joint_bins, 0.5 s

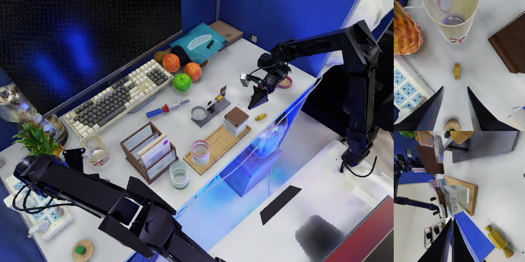R joints 1 118 80 -60 -62 -12, 350 -145 78, -9 88 -47, 5 -47 -88, 0. L joints 25 118 102 -60 17 55, 429 456 80, 29 -18 -94, -51 -86 1, 42. Camera 18 368 766, 44 -35 -83, -62 -78 0

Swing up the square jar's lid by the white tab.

141 126 116 163 127 156 0 128 128 128 128 128 128 121
